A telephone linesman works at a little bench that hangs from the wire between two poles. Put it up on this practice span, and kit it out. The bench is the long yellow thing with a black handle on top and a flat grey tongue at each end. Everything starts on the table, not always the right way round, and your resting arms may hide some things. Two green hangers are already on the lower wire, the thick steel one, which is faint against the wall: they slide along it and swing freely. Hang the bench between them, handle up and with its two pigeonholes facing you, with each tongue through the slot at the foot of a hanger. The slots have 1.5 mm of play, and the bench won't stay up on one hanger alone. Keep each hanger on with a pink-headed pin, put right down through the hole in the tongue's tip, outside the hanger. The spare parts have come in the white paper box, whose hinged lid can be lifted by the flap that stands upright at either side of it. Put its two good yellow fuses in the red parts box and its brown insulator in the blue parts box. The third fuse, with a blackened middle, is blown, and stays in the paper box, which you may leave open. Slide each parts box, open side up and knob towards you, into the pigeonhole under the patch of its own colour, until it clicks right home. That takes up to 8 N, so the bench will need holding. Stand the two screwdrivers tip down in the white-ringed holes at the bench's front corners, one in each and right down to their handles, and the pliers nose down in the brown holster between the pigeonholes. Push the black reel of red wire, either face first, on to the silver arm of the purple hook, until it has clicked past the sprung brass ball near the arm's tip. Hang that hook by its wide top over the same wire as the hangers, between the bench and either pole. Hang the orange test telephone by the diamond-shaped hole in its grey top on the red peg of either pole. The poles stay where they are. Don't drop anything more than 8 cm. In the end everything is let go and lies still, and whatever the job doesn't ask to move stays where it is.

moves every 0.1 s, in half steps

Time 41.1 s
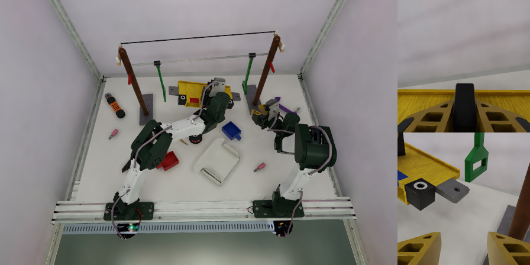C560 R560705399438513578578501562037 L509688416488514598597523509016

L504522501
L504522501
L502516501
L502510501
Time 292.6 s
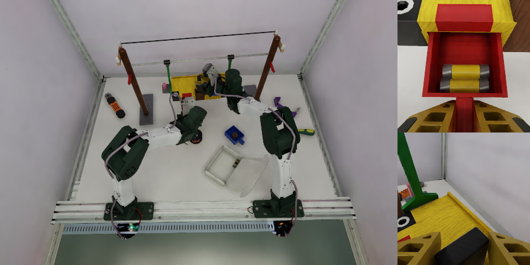C560 R493683424415516551550489586037 L484710399493549587599496511013

R503500503508498500464 L496504517
R503502503508498500490 L497502519
R503502503508498500490 L498502517
R503502503506498500490 L496502517
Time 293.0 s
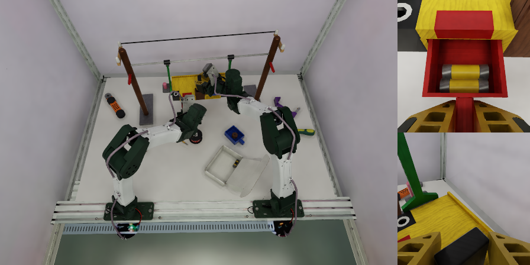C560 R494683424416516551550488586037 L484709401493550586599496510013

R502502501506498500490 L494500518
R502502501506498500490 L497498519500500500490
R502502501506498500490 L496500516
R502502501 L495500512
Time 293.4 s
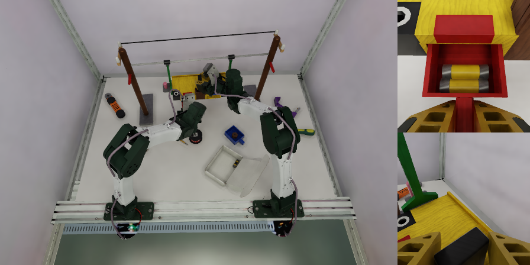C560 R494683424416516552550487585037 L485709403494550586599497510013

R504502501 L494502510
R502502501 L494502510
R502502501 L494502510
R502502501 L494502508
R502502501 L494502508
R502502501 L494502508
L496502507
L495502505
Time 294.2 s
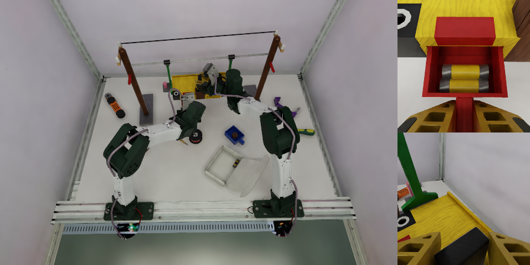C560 R494683425416515552550486585037 L484709404494550586599496509013

L497502503
R499502496
R499504496
R499504496
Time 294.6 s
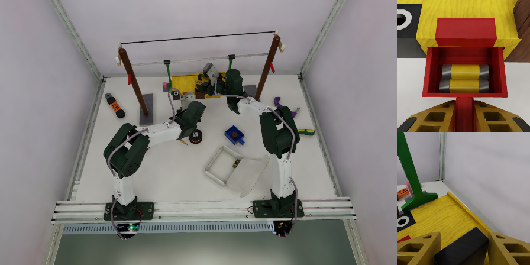C560 R494683425416514552550486585037 L484709404493550586599496510013

R499502496
R499502496
R499504496
R499504496
R499504496
R499504496
R499502496
R501502496
R499504496
R501504496
R501504496
R499504496 L499500496502496500514
R495504495498498500490 L499498494501494498500
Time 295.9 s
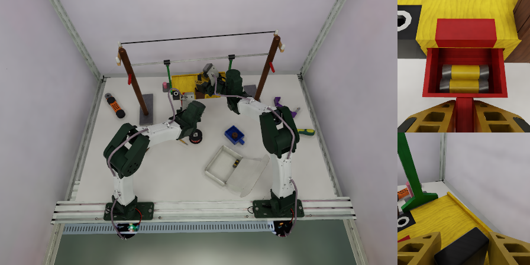C560 R494683424415514551550485586037 L484709404493550586599496510019

R497504495 L502498491502494500510
R500504498 L505500488
L500498508499498502500
L495496528497500503500
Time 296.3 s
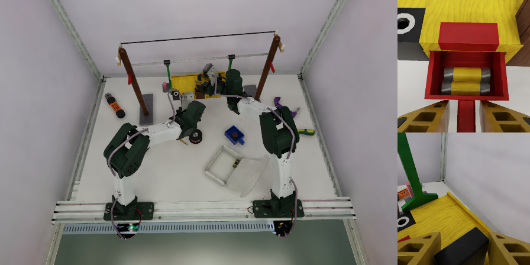C560 R493683424415514551549485586037 L484708405492549587599495512025

R494508491496496499490 L495486536499500502500
R488512485494492500490 L491478537500500502500
R484516479492490500490 L491476531502500501500
R483520475489488499490 L497478528504500501500
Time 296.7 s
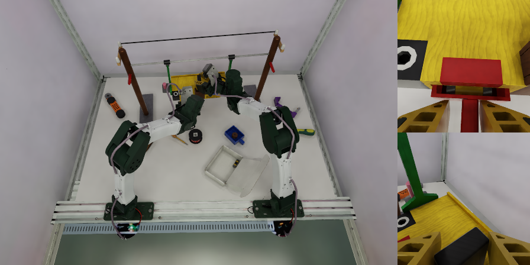C560 R493683424415514551549485586037 L482705410490547588599494514025

R483520475489488499490 L501482527
R483520475489488499490 L499480529
R481520474489488499490 L498478532
R479520472489486499490 L497478528
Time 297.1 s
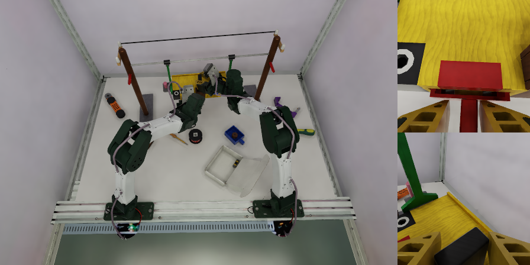C560 R494683425415513551549484586037 L483705413490547588599495514025

R478520471489486499490 L496478524
R479520472489488499490 L500482515
R480520472487488499490 L499482513
R480520472487488499490 L499482513
R480522472487488499490 L499482513
R479520472487488499490 L499482513
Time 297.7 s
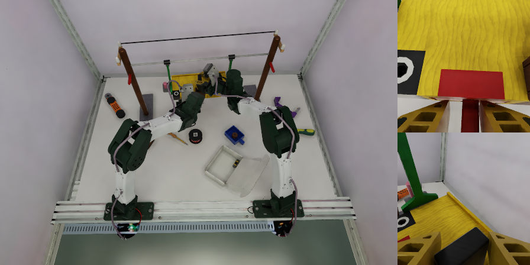C560 R494683425415513551549484586037 L483705413490547588599495514025

R479520472487488499490 L499482513
R480520472487488499490 L499484513
R480520472487488499490 L501484512
R480520472487488499490 L501484510
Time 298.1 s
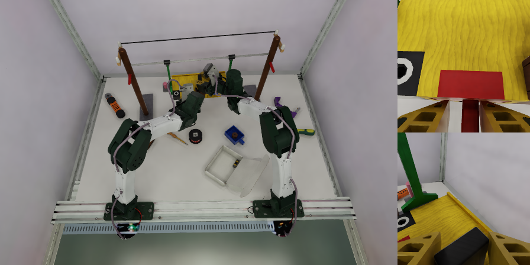C560 R494683425415513551549484586037 L483705414490547587599496514025

R480520472487488499490 L501484510
R484518469481490497490 L499484511505500495500
R495510464468496496490 L499484511505500495500
R500506461464500495490 L499484511505500495500
R500508461464500495490 L499484511505500495500
R496508460468496496490 L497484511
R493508458470494497490 L497482511505498497500
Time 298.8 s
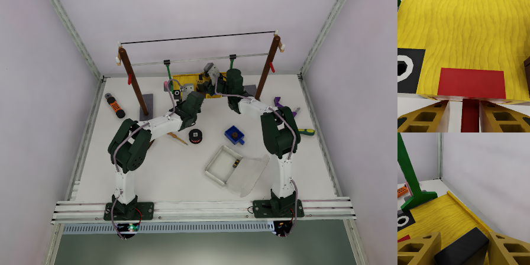C560 R495683425417516553552487585037 L483705414492548587599495512025

R492508459471494499490 L495482512505498497500
R492508459471494499490 L495482512505498497500
R492508459471494499490 L495482512505498497500
R490508459471494499490 L495482512505496497500
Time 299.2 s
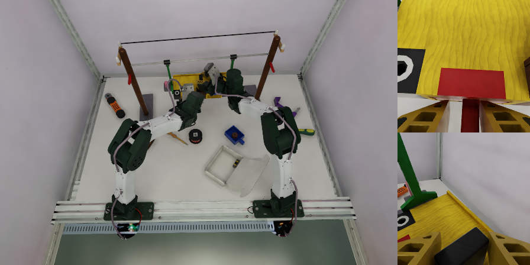C560 R495683425417516553552487584037 L483705414492548587599495512025

R490508459471492499490 L495482512505496497500
R490508459471492499490 L495482512505496497500
R490508459473492499490 L493482512505496497500
R490508459473492499490 L495482512507496496500
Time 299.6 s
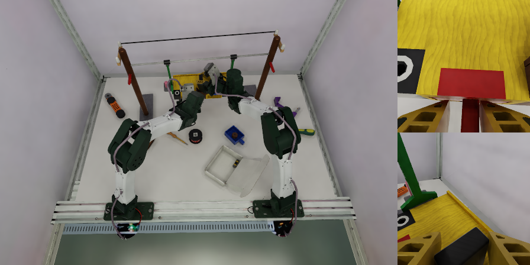C560 R495683425417516553552487584037 L483705413492549587599495512025

R490508459473492499490 L502496485501500498505
R490508459473492499490 L510508460498502499505
R490508459473492499490 L514514449495504497500
R490506461473494499490 L508518436490504501500
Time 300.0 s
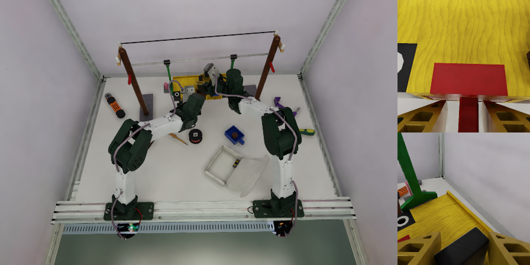C560 R495683423417519552551490586037 L484708411492551586599497511029

R493506471477494500490 L501514430488502503500
R496504483485496500490 L504480429489502497500
R499502490490498501490 L508458426486502495500
R503502495494500500490 L506452420484502496500
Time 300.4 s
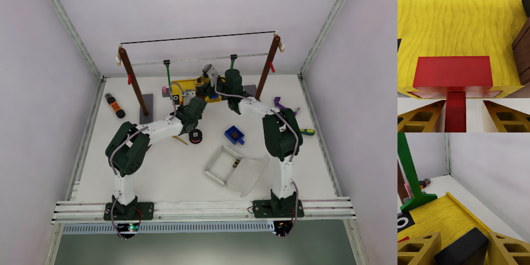C560 R493683420415521548549497587036 L485707405493554584599497510029

R503502497 L505458416481502497500
R506502499 L504470429483502498500
R506502499 L500480434484502500500
R504502499 L496486437484502500500
